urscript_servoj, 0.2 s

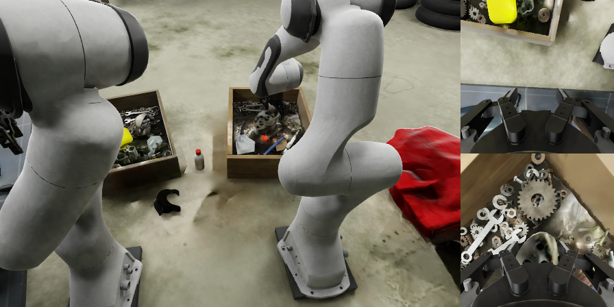R joints -3 24 -1 -127 -12 157 13, 572 -328 71, 10 -9 -99, -77 -63 -2, 70. L joints 69 -36 -32 -154 -21 120 78, 292 503 273, 0 0 -100, -94 -34 -1, 70. Camera -356 -4 794, 70 -10 -71, -14 -99 0
servoj([-0.0527, 0.4123, -0.0092, -2.2253, -0.2090, 2.7364, 0.2334]) # right
rq_move(44) # right
servoj([1.2017, -0.6327, -0.5505, -2.6809, -0.3628, 2.0960, 1.3653]) # left
rq_move(46) # left

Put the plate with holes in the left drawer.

servoj([-0.0544, 0.4051, -0.0071, -2.2253, -0.2066, 2.7273, 0.2306]) # right
rq_move(164) # right
